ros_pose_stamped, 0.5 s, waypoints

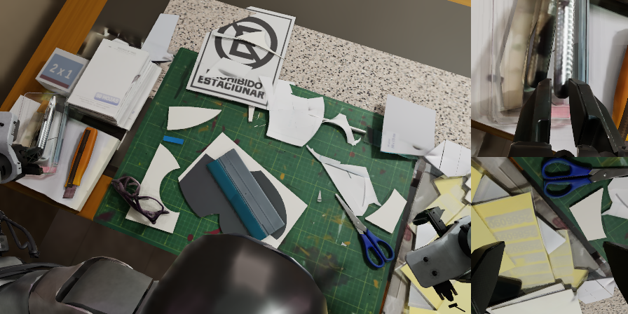R 273 -244 132, 0 0 -100, 60 80 0, 81. L 100 482 61, 48 22 -85, 41 -91 0, 13. Camera 98 30 718, 26 14 -96, 47 -88 0
right_pose: {position: {x: 0.2727, y: -0.2441, z: 0.1325}, orientation: {x: -0.319, y: -0.948, z: -0.001, w: 0.003}}
right_gripper: {position: 0.0812}
left_pose: {position: {x: 0.0997, y: 0.4820, z: 0.0608}, orientation: {x: -0.940, y: -0.200, z: -0.270, w: 0.057}}
left_gripper: {position: 0.0131}

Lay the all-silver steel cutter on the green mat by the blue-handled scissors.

right_pose: {position: {x: 0.2721, y: -0.2448, z: 0.1314}, orientation: {x: -0.320, y: -0.947, z: 0.001, w: 0.004}}
right_gripper: {position: 0.0818}
left_pose: {position: {x: 0.1040, y: 0.4818, z: 0.0759}, orientation: {x: -0.938, y: -0.196, z: -0.280, w: 0.053}}
left_gripper: {position: 0.0000}
